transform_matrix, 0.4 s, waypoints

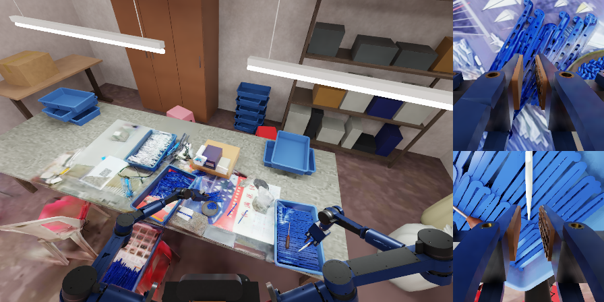R 317 -541 127, -7 12 -99, -87 -49 0, 17. L 682 70 26, 38 -54 -75, -82 -57 -1, 12. Camera -105 -18 1298, 71 -3 -71, -1 -100 3
right matrix: 0.483 -0.873 -0.068 0.317 -0.865 -0.488 0.116 -0.541 -0.134 0.003 -0.991 0.127; gripper: 0.017
left matrix: 0.424 -0.820 0.384 0.682 -0.620 -0.572 -0.537 0.070 0.660 -0.010 -0.751 0.026; gripper: 0.012

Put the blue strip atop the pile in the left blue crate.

right matrix: 0.489 -0.870 -0.062 0.316 -0.861 -0.493 0.125 -0.541 -0.139 -0.008 -0.990 0.126
left matrix: 0.431 -0.815 0.388 0.679 -0.616 -0.579 -0.534 0.069 0.660 -0.009 -0.752 0.039; gripper: 0.009
